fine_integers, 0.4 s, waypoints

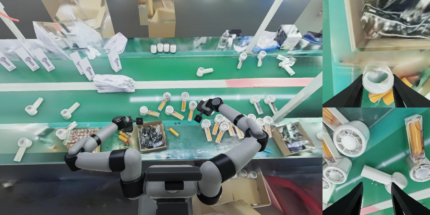R 483 -260 139, 20 -16 -97, 60 80 -1, 38. L 390 249 67, 2 -14 -99, -99 -15 0, 38. Camera -100 47 1196, 51 -1 -86, -1 -100 1
48329,-26050,13924,9116,27506,-1312,3850,38952,24907,6701,23036,-19901,1648,3849

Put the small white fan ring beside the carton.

48329,-26050,13925,9101,27511,-1302,4030,38723,25084,11472,23137,-19825,1497,0
